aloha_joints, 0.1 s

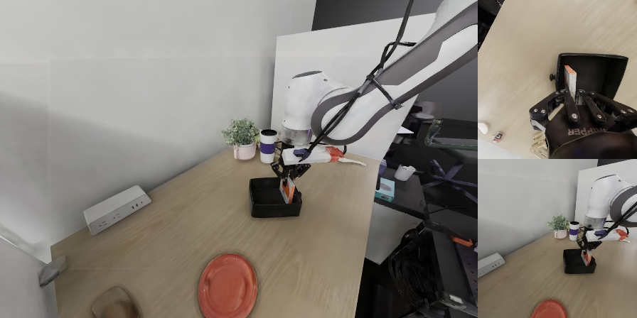R joints 2 29 6 -109 -5 138 58, 628 88 87, 0 1 -100, 74 67 0, 14. Camera 485 521 463, 55 -65 -53, -78 -63 -4
[0.036, 0.510, 0.107, -1.898, -0.086, 2.410, 1.011, 0.16]

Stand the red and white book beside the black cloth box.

[0.034, 0.499, 0.108, -1.908, -0.084, 2.408, 1.010, 0.01]
